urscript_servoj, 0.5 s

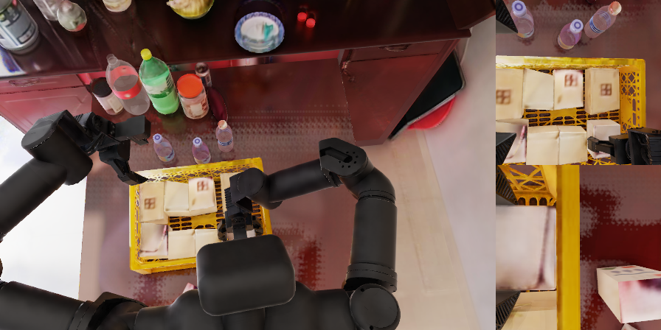R joints 95 -162 -59 -102 10 -6 61, 258 1 62, -17 0 -99, -2 100 0, 91. L joints 60 113 67 -114 39 39 -67, 433 238 332, 0 -34 -94, -100 0 0, 103. Camera 17 -20 1313, 37 -2 -93, -9 -100 -2
servoj([1.6516, -2.8231, -1.0328, -1.7764, 0.1735, -0.1001, 1.0574]) # right
rq_move(30) # right
servoj([1.0408, 1.9651, 1.1644, -1.9900, 0.6752, 0.6856, -1.1644]) # left
rq_move(0) # left

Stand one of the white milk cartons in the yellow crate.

servoj([1.6195, -2.8026, -1.0521, -1.8275, 0.1500, -0.0859, 1.0847]) # right
rq_move(19) # right
rq_move(1) # left
